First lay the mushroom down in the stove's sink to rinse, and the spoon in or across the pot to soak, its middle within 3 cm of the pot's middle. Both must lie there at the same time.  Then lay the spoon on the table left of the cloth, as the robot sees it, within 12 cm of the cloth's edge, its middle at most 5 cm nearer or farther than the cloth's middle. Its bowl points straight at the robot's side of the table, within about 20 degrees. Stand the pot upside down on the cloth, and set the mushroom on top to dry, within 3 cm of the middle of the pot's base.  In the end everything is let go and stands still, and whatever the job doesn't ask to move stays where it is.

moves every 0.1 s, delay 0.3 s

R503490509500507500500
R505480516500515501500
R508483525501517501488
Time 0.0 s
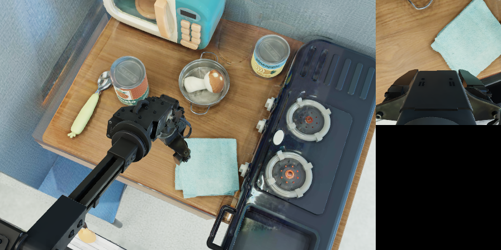C571 R493673304504600498427504568052

R509491529501517501488
R509499530500516501493
R508502531500516501500
R507504531500516502500
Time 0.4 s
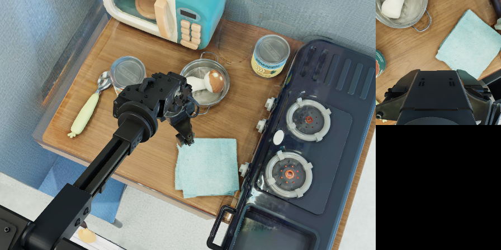C571 R497667312505600499443504582044

R507506532500516502500
R507508529499515502500
R505510523499512502500
R503509518500510502500
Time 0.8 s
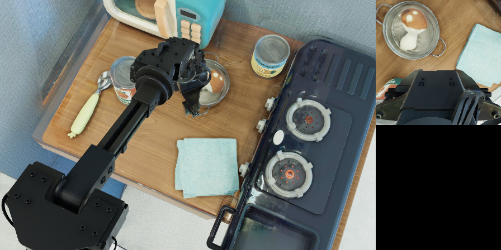C571 R501666325504600499466502594040

R501506509500505501500
R500507505499504501500
R500509504500506501500
R500510504500505501500
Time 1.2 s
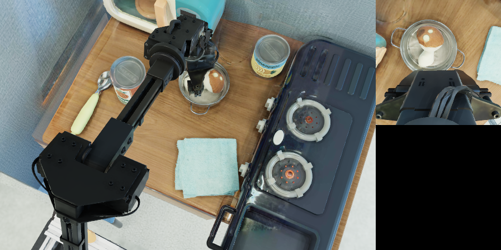C571 R504669335503600499482501598040

R500509503499504501500
R499507503500503501500
R500506503500503501500
R499506503500504501500
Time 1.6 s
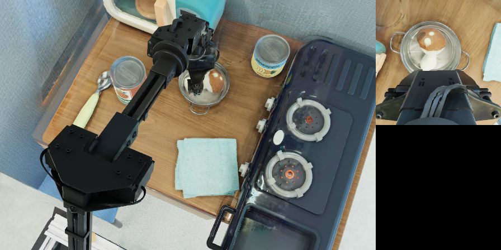C571 R505673336502600498489503599040

R500507504501504501500
R499505503
R499502501
hold
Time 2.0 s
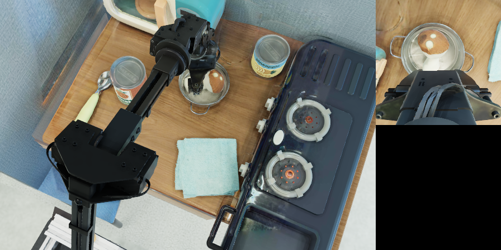C571 R505675338502600497493503600040

hold
hold
hold
hold
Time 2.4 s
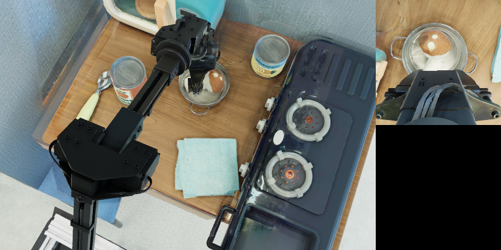C571 R505676338501600497494503600040

R499511498500501500500
R498522498500502500500
R498529496498503501500
R497531495498503501500
R498523497
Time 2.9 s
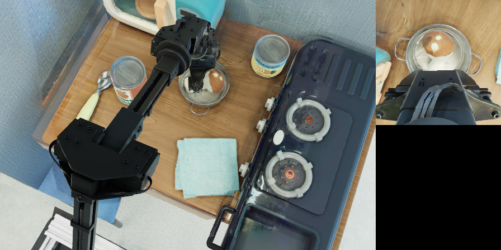C571 R505677339502600500496500600040

R498515497
R499510498
R499507499
R498505498499499501469
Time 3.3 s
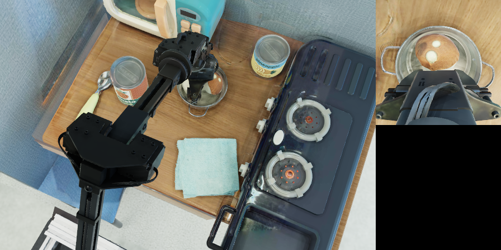C571 R505687338502600500499500600040

R498503499499499500469
R499502499499500500483
R499502498499499500493
R499502499499499500493
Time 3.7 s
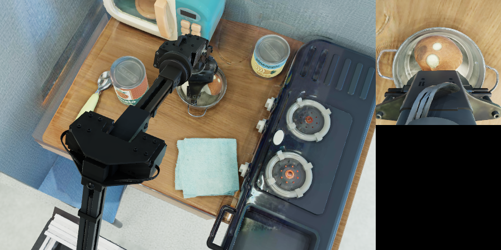C571 R505689338501600499499501600022

R500502499499500500493
R500484499
R500467498
R500458498
R501450503
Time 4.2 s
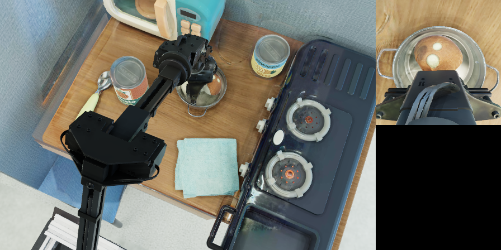C571 R504689338501600499499501600017

R501469502
R501489501
R500498499
R500499498
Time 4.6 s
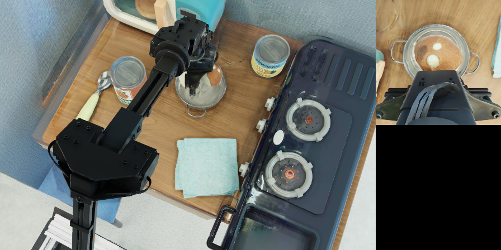C571 R504675338500600498499502600017

hold
hold
hold
R507488482500502500490
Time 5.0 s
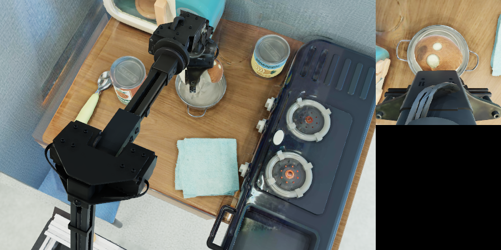C571 R504674338501600499499501600017

R513478465500505500490
R516478461501507500490
R519485462501507499490
R517492464500506499490
R515494466501505500490
R516496466501505500490
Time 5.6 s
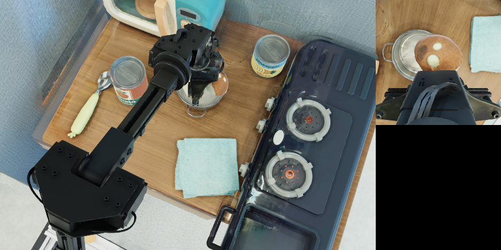C571 R506667327500600498504502600017

R517497466501505499490
R516498466501506499490
R516497465501506499490
R516498466501506499490
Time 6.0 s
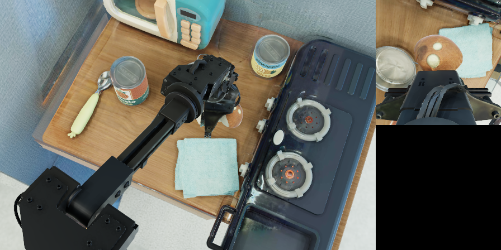C571 R512666313499600496510504599017

R515498465501506499490
R515498464501506500490
R515498466501506500490
R516500465501506499490
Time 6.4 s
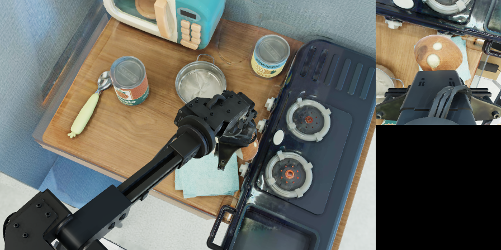C571 R517666300500600496517504599017

R515501465501506499490
R514502465501507499490
R514507466501507499490
R513513467501507499490
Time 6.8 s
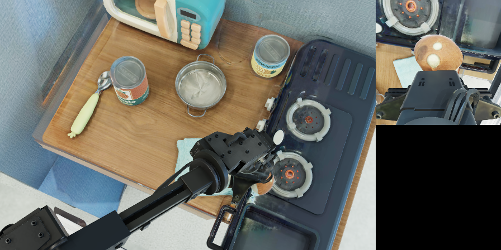C571 R523666287499600496522504597017

R512515468500506500490
R509521476500505500490
R505526484500504500490
R502525488500503502490
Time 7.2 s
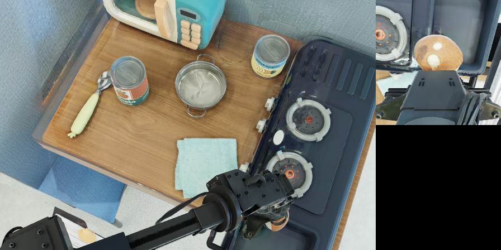C571 R528668274500600498530502596017

R502520491
R503514493
R501513495
R500512497
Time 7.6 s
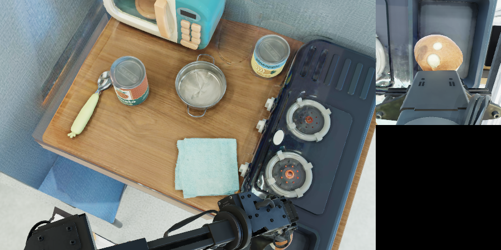C571 R530677269501600498534502594017

R499511498
R500510498
R500507498
R500507498
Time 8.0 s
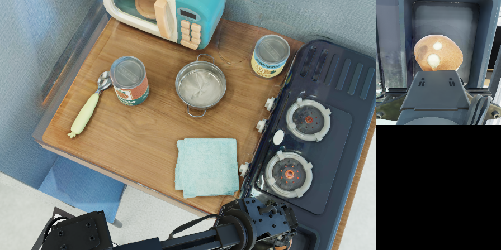C571 R531681268500600498534502594017

R500508498
R500507498
R500506499
R500505499
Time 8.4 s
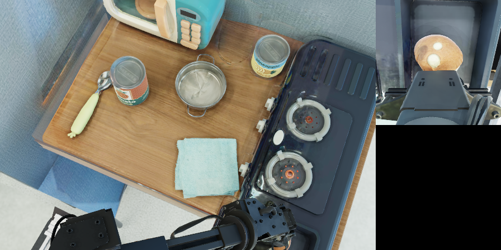C571 R531683267500600498534502594017

R500503499500501500524
R500502499500501500524
R500502499500500500516
R500502498
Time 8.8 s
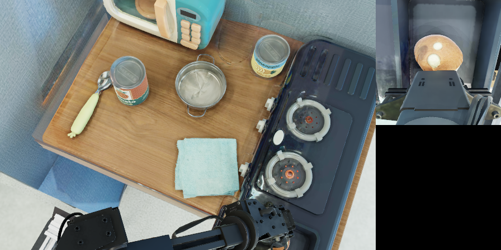C571 R531685267500600498534502594020

R500502498
R499502499
R500502499
R500502499
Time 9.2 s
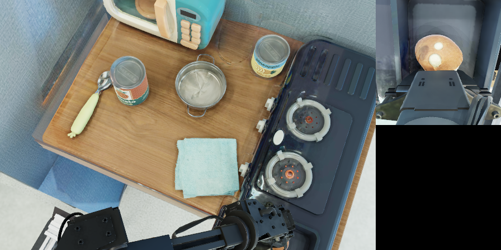C571 R531685267500600498534502594039

R500502498
hold
hold
hold
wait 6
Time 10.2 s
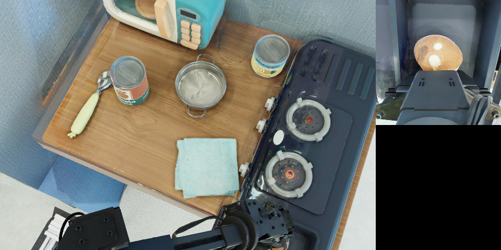C571 R531685267500600498534502594039

R499478501
R498456501
R492449508502494498500
R485452515503489497500
R477467520503486498500
R474478523503484499500
R476484521502485500500
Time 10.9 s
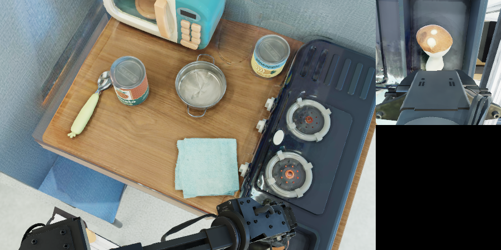C571 R527673267497600498533503594039

R473490520502485500500
R470493522503485500500
R472493521502486500500
R471495520502485500500
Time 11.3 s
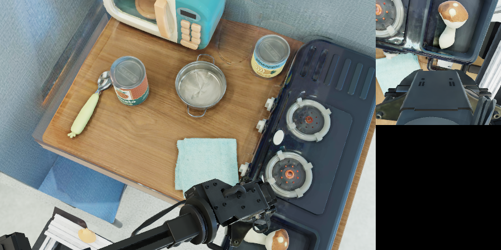C571 R519664274499600501516499599039

R469497522502484501500
R471497520502486501500
R471497520503486500500
R469497522503484500500
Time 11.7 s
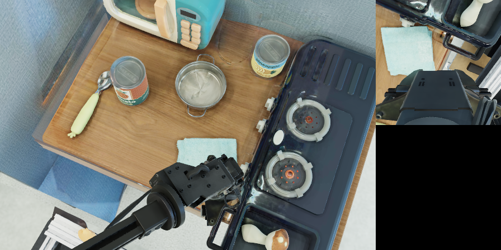C571 R509663282498600503497496600040

R471498520502486501500
R470498519502486501500
R468498521502484501500
R471498519502486500500
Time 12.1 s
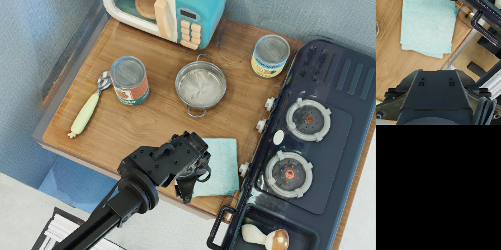C571 R497663290495600505478494597040

R471498520503486500500
R469498522503485501500
R471499520502486501500
R471499521503486500500
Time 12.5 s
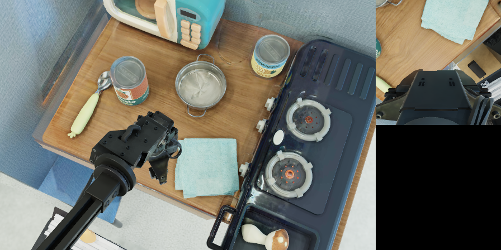C571 R486663297493600505461492592040

R468499522503485501500
R470499519502486501500
R471503519502486500500
R470507521502485501500
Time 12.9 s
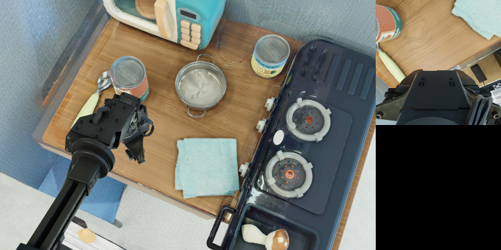C571 R475663304491599508445489583040

R472508518502486501500
R474514516502486501500
R476518515502485501500
R478519513501487500500
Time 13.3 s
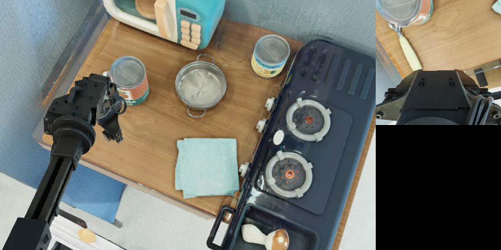C571 R465665312488599508432486572040

R486511508501492500500
R489509506501493501500
R490510506502493501500
R490511506501493500500
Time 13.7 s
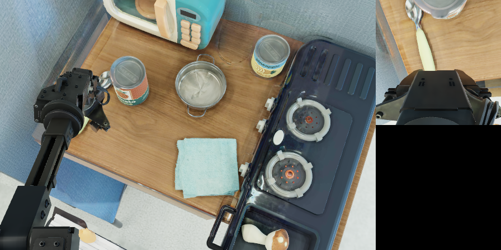C571 R457671317486599508421484559040

R491509504500494500500
R492507504501494500500
R493506504501495500500
R493505504501496501500
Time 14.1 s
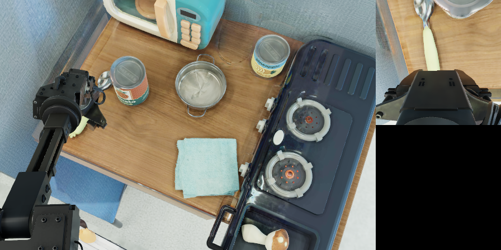C571 R454676319485599508417483553040

R493505504501496501500
R494505504501496500500
R494503503501496500500
R496500502
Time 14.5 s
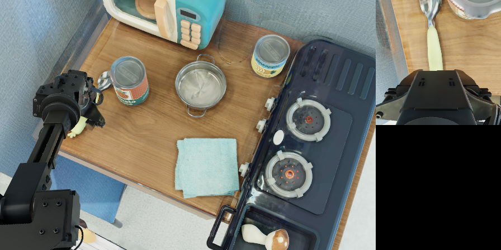C571 R452679320484598508414482549040

R497499503
R497498502
R497498502
R497498502
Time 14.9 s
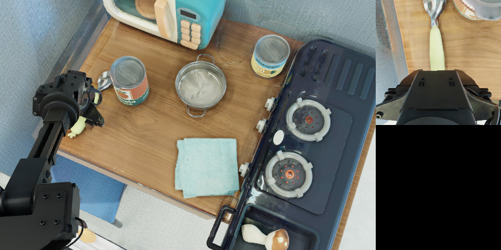C571 R452680320484598507413482546040

R497498502
R497498502
R497498502
R497499501
R497498502
R497498502
R497499501
R497499501
R496512506
R495525510
R496524505
R497515501
R497506501
R497503500
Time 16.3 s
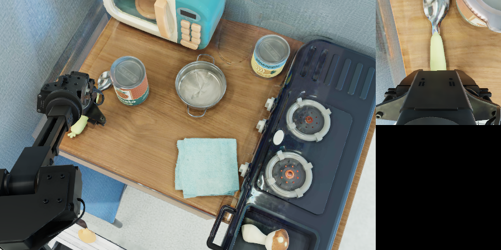C571 R451686323483598508413482546040

R497503501501499500468
R497502501500499500468
R497501500500498500481
R497501500500498500487
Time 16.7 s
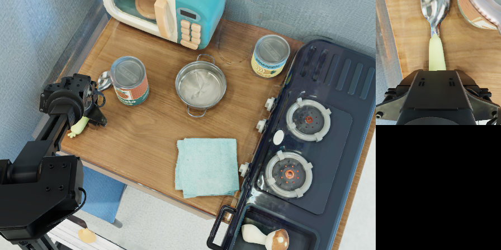C571 R451688323483598509413481546033

R497501500500499500487
R497500500500499500487
R496483500
R496466500
